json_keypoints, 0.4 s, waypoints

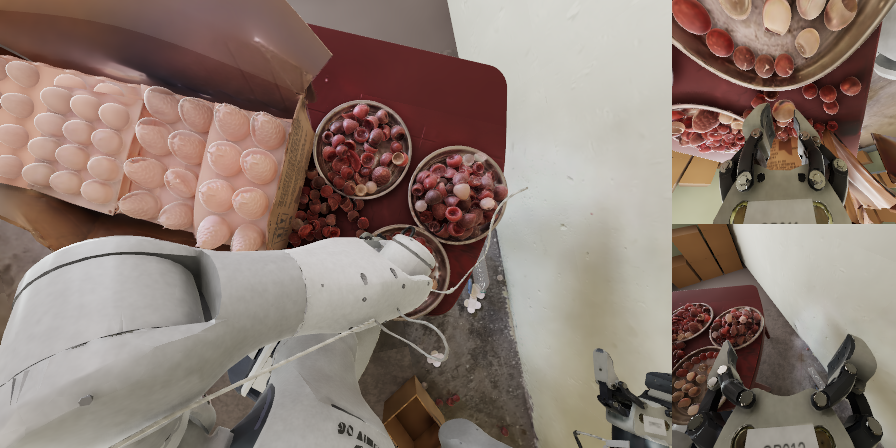R 456 -350 297, 92 25 -29, 25 -97 -2, 126. L 355 95 90, -4 7 -100, -100 8 4, 26. Camera 389 200 704, -3 -2 -100, 53 -85 0
{"right": {"points": [344.7, -379.7, 332.5, 437.0, -279.4, 298.7, 474.0, -420.8, 296.1]}, "left": {"points": [359.7, 87.0, 209.9, 332.2, 96.8, 91.2, 378.4, 93.3, 89.3]}}

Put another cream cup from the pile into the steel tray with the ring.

{"left": {"points": [347.0, -24.5, 194.2, 331.8, -40.6, 74.6, 372.1, -40.7, 76.2]}}
